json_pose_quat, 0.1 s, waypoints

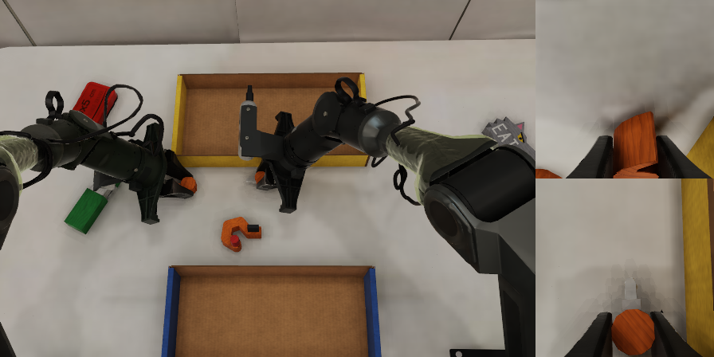R 352 13 29, -1 48 -88, 100 3 1, 19. L 344 149 21, 3 -55 -83, 100 4 1, 23. Camera -9 -11 857, 40 2 -92, 0 -100 -2
{"right": {"position": [0.352, 0.013, 0.029], "rotation": [0.173, -0.674, -0.697, -0.173], "gripper": 0.019}, "left": {"position": [0.344, 0.149, 0.021], "rotation": [0.211, 0.666, 0.689, -0.196], "gripper": 0.023}}

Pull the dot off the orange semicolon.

{"right": {"position": [0.348, 0.016, 0.023], "rotation": [0.175, -0.679, -0.692, -0.170], "gripper": 0.000}, "left": {"position": [0.341, 0.142, 0.022], "rotation": [0.213, 0.665, 0.687, -0.203], "gripper": 0.000}}
